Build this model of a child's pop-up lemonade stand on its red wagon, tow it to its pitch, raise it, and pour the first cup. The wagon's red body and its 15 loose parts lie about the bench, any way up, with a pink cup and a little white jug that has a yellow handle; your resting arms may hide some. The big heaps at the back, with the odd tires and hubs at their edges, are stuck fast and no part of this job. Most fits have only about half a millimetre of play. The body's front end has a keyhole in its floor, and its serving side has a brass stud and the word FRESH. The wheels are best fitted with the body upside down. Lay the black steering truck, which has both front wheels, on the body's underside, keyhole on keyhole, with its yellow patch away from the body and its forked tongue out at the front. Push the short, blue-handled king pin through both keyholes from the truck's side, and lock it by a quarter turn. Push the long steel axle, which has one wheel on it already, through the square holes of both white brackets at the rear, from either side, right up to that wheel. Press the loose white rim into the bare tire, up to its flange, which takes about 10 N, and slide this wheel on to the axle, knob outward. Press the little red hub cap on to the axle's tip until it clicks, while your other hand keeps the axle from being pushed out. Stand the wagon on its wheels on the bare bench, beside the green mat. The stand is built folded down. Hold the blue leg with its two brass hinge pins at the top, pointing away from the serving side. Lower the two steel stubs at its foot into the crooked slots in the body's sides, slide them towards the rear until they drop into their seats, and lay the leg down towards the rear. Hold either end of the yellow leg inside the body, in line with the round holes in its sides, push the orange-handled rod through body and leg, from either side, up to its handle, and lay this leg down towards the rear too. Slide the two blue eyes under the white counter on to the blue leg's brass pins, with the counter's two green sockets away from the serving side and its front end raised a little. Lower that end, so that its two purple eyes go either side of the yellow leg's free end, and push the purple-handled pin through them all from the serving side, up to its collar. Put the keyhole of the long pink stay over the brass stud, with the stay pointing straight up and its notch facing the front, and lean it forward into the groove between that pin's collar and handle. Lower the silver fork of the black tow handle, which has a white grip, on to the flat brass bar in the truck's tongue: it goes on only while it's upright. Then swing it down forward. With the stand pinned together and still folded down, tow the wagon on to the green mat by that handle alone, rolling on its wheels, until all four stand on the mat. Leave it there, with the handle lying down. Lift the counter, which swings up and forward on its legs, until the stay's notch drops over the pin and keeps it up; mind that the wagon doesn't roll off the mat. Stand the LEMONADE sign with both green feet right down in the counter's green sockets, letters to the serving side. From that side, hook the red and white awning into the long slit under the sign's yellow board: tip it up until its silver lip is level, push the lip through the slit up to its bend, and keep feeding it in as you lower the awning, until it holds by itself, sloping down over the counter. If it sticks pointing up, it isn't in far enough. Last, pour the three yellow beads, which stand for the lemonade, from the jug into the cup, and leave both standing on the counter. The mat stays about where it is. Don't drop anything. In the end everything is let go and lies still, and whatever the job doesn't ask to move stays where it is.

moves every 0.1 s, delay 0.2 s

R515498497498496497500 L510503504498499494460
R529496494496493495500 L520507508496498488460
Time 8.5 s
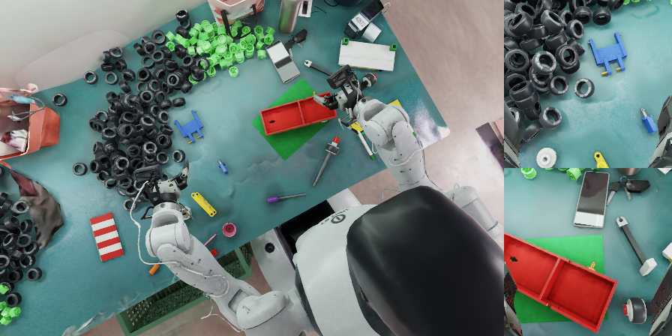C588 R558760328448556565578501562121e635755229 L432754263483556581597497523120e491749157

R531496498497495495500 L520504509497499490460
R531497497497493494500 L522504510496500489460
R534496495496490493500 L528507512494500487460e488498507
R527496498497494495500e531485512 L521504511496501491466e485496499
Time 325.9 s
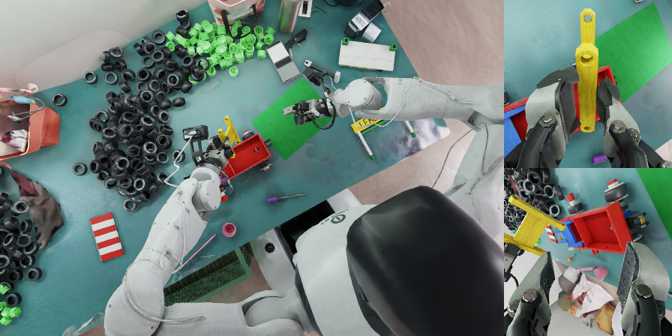C588 R527767302424565498565575489058e648698290 L478759283522571567591461511015e442662186

R486504494490507505500 L511529520505505503490
R492503497495503503500 L507519512502502502490
R489504495492505504500 L503507503
R482503494487508507500
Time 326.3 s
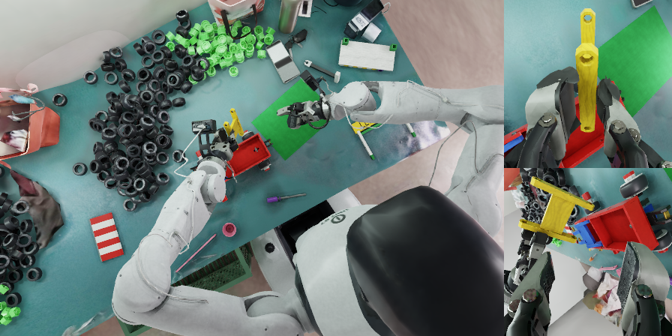C588 R522768301420560498558577475058e646703290 L482768290523567570593463505015e443667194

R479506491485508508500
R478507492485509508500
R475507491485508507500
R475507490487506506500
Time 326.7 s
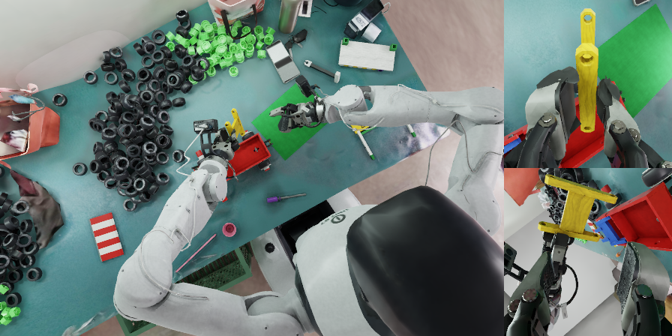C588 R514768299413549498544576453058e642708290 L482768290523567570593463505015e443668195

R480505492491504505500e487520496
R484505494493503503500e490518495
R486505495493503503500
R488503495494502503500
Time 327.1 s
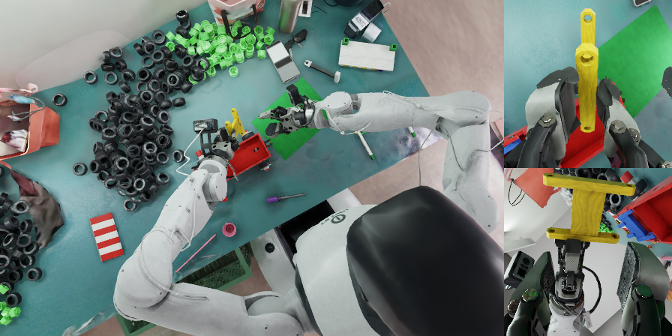C588 R505770296409542497535571439058e636715289 L481768290523567570593463505015e443668195

R490503496496501502500
R492502497497501501500
R493501497497501501500
R494501497497501502500
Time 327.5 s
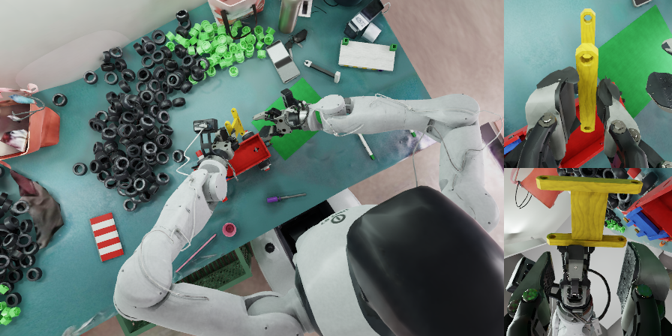C588 R501771294408539497532568434058e633718289 L481768290523567570593463505015e443668195

R494502497497501502500
R494502497497501501500
R495501498
R498501499
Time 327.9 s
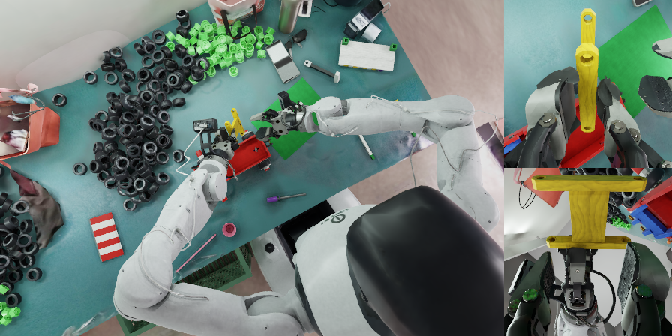C588 R498771294407537497529566431058e631720288 L481768290523567570593463505015e443668195

hold
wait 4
R489505501499501500500
R481509502
R480509501
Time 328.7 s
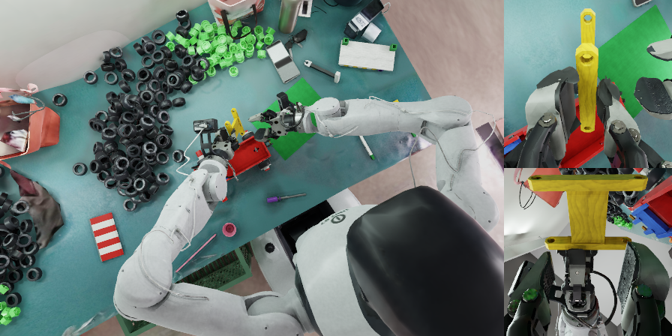C588 R497772294407537497529566431058e629721288 L481768290523567570593463505015e443668195

R486507501
R488505500
R489504499
R490504498
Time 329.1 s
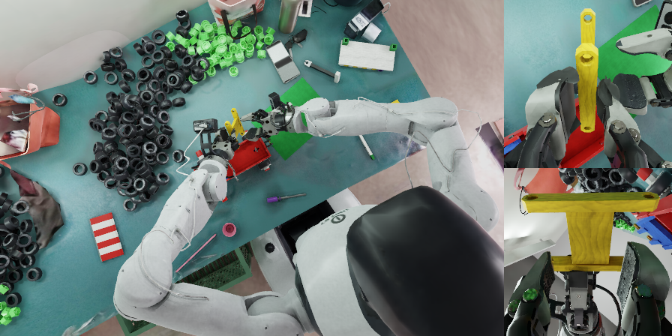C588 R489775295407537498528565430058e622723288 L481768290523567570593463505015e443668195

R492503498
R494503499
R496502499
R496502499
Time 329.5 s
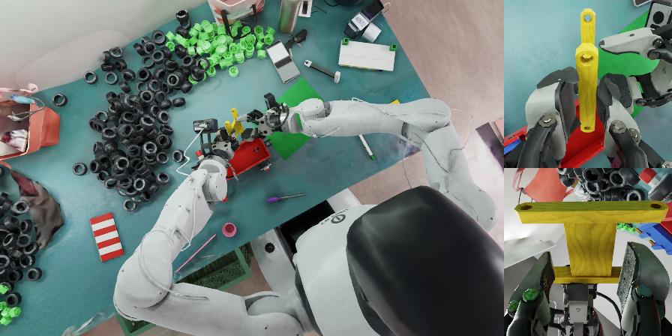C588 R486777294407537498528565430058e618724287 L481768290523567570593463505015e443668195

R494503498
R494503498
R497502498500500500460
R499501499500500500460
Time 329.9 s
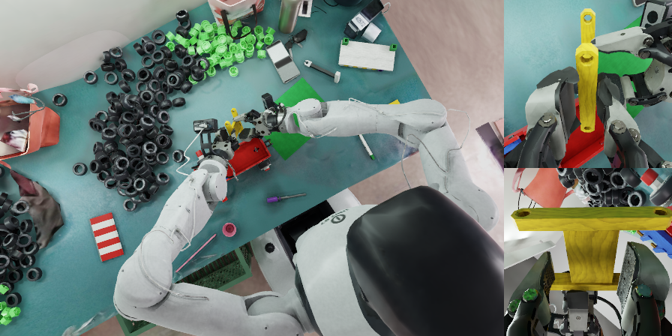C588 R484777294407537498528565430058e617725287 L481768290523567570593463505015e443668195

R500501499500500500460
R500500500500500500461
R500500500500500500461
R500500500500500500461
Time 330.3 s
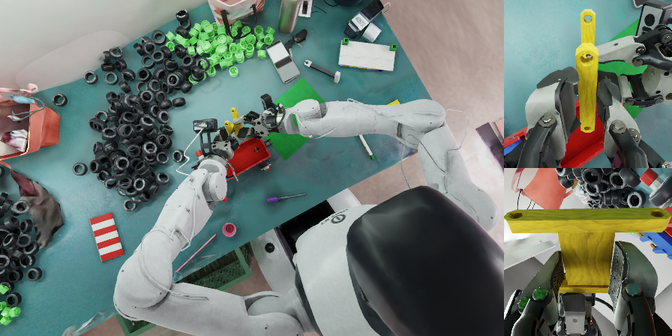C588 R484778294407537498528565430040e616725287 L481768291522567571593464505015e443668195

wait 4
L501501500500501500514
L501501500500501500512
L500500500500500500509
hold
hold
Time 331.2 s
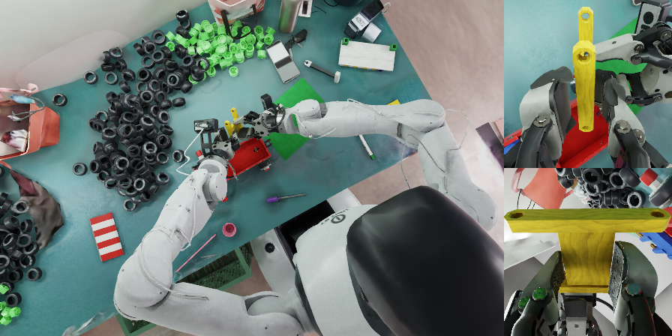C588 R484778294407537498528565430040e616725287 L482768290523567570593463504025e443668195

hold
L497492493
L494485485
L492478477
L492474474
L495483485
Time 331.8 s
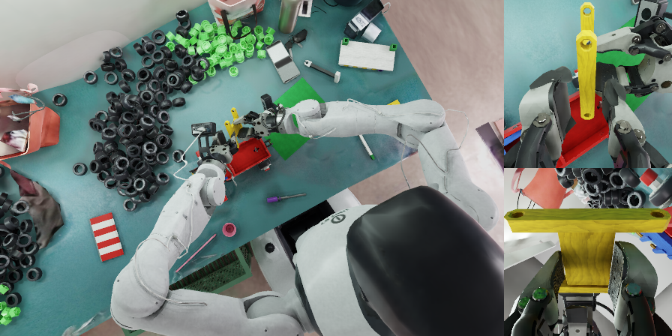C588 R484778294407537498528565430040e616725287 L480763285523567570593463505025e442666189

L498493496e498501489
Le499503496
hold
hold
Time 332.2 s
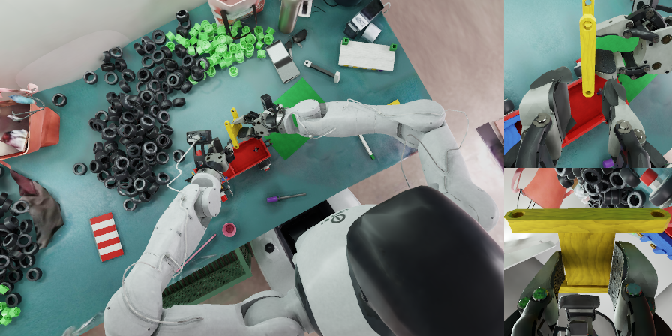C588 R484778294407537498528565430040e616725287 L478759281523567571593464505025e440663181

hold
L492494500495494498515
L483487499489488497515
L478478502489487498510
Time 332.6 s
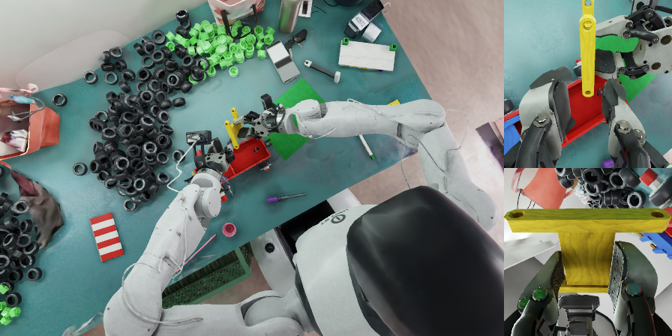C588 R484778294407537498528565430040e616725287 L478759280522569569593463507028e440663181

L478477504490487497500
L475477504490486497500
L475477503490486497500
L475477503490486497500
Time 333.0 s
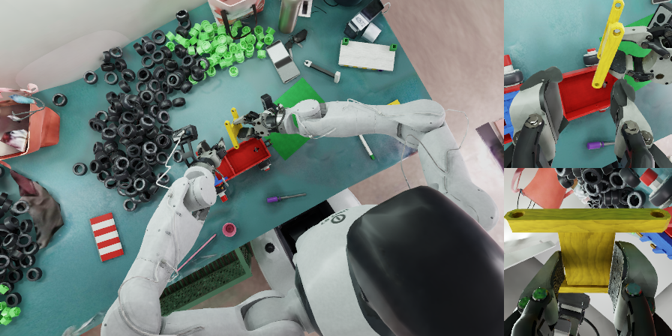C588 R484778294407537498528565430040e616725287 L468752279512581557585462535040e442658178

L475478503490486497500
L477481500490485497500e501497501
L479485496490485496500e500500500
L483491491491485495500
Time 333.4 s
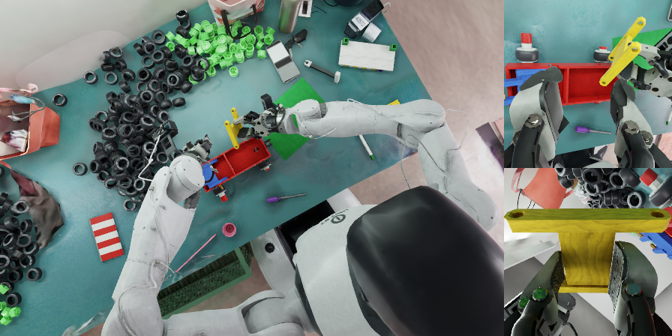C588 R484778294407537498528565430040e616725287 L459745278505589545573466559040e443654178

L484496486491485496500
L486497484491485495500
L486498483491484495500
L485498482492484495500
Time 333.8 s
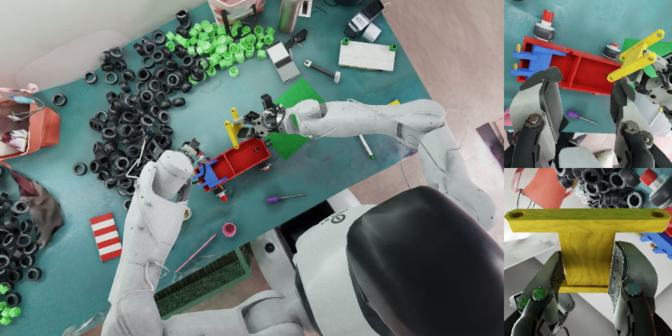C588 R484778294407537498528565430040e616725287 L453743272504595532555471578040e443654178

L485498482492484495500e503491497
L483498481493484495500e504489497
L481498479493484496500
L481499477493483496500
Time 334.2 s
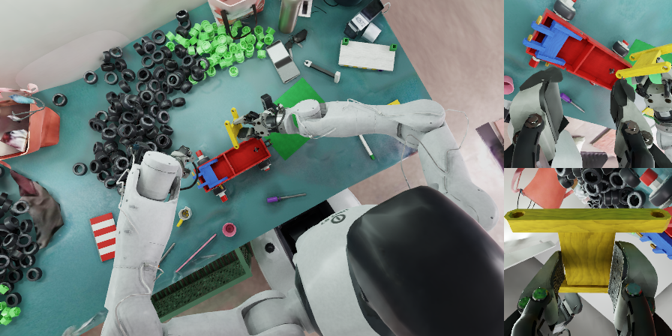C588 R484778294407537498528565430040e616725287 L448743263506598521533478592040e443653176

L482499477493483495500
L482499476494482495500e509482497
L479498475494482497500e511478498
L476498472494483497500
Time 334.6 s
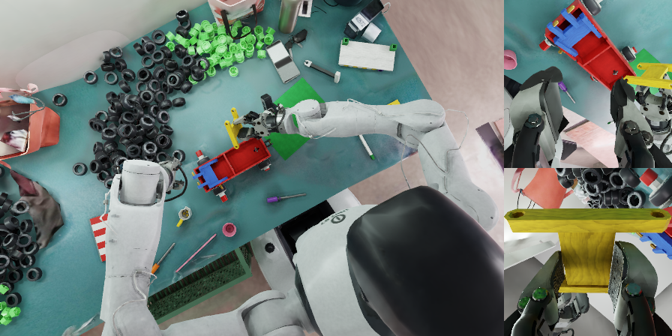C588 R484778294407537498528565430040e616725287 L442743253511599512507487599040e444650173

L476499471495482496500
L477499470496482496500
L476499469496483498500e509485493
L483498480498489499500e509486499
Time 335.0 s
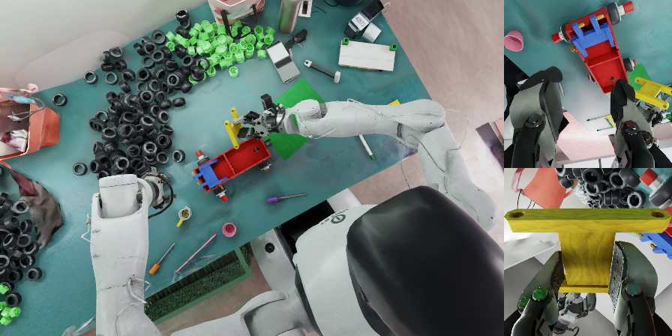C588 R484778294407537498528565430040e616725287 L434743241515599508481495598040e448644171

L482498479498490499500
L481499474498486498500
L481500475499487499500e506491494
L482499475500489499500e509488498
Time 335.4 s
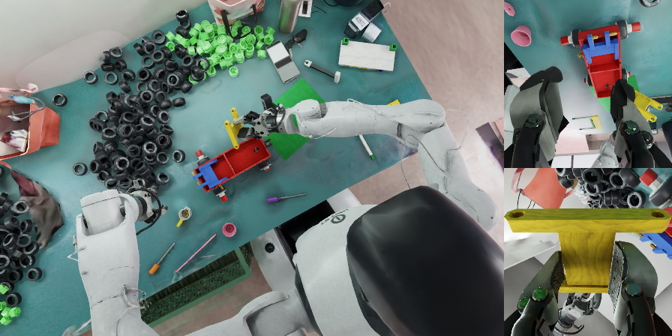C588 R484778294407537498528565430040e616725287 L427743231516598507464499593040e450639168

L479498471499488499500
L477499468499487499500
L486499482500492499500e506491504
L487499482500493500500e508489509
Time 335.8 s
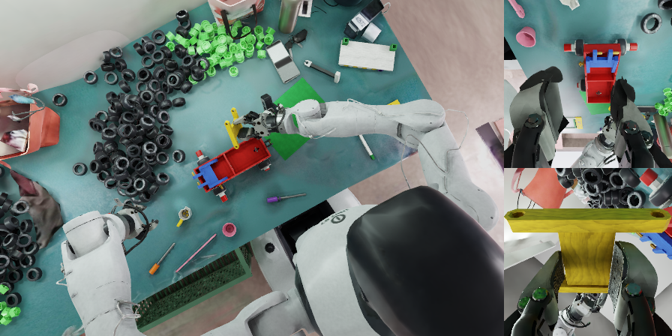C588 R484778294407537498528565430040e616725287 L420743220517598509449501586040e452637165

L481499473499492501500
L478500467499490500500
L485499480500493500500e504494508
L485499480501494500500e505493514
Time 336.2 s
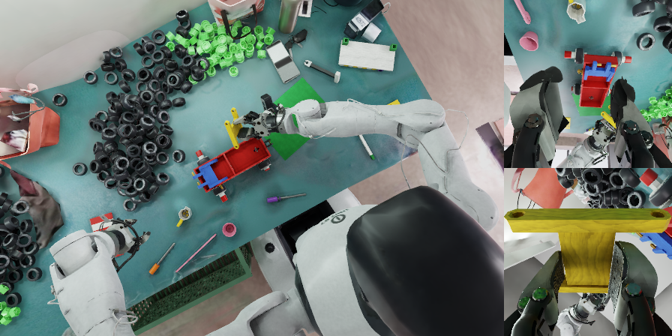C588 R484778294407537498528565430040e616725287 L415743212517598510441502581040e454635165

L480500471499494500500
L477501465499492500500
L485500480500494500500e501499508
L490509482500496501500e499500513
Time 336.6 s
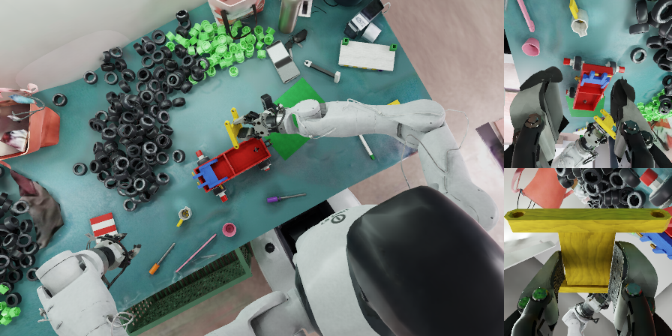C588 R484778294407537498528565430040e616725287 L407743201517598513433502574040e455634166

L490519474499496501500
L491523470500495500500
L494526475500496500500
L497529479500497500500e490513502
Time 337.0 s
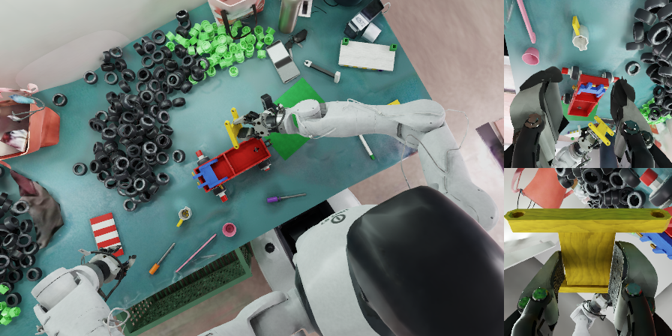C588 R484778294407537498528565430040e616725287 L404749192515598515428501570040e453636167

L499531480500497500500e489515502
L499520484
L499521485500498500500
L497526484500498500500
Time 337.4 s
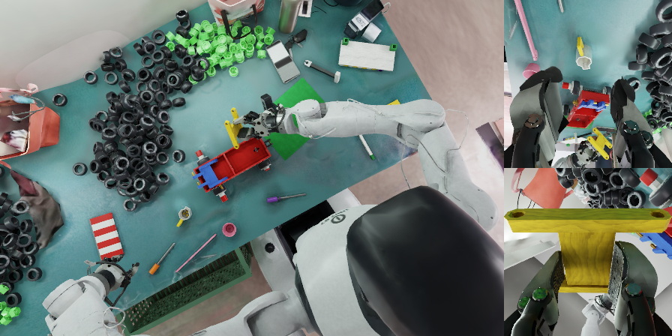C588 R484778294407537498528565430040e616725287 L403759185515598515426501567040e449642165

L500532479
L498520487500499500500
L498520487
L497526484500499501500
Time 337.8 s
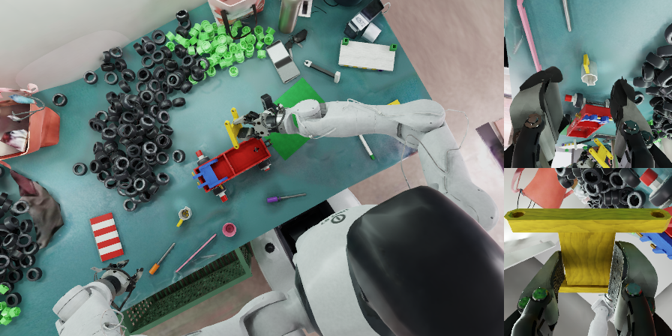C588 R484778294407537498528565430040e616725287 L403770179515598516424501565040e445649162

L499532479500498500500
L499520487
L498520487
L497526485
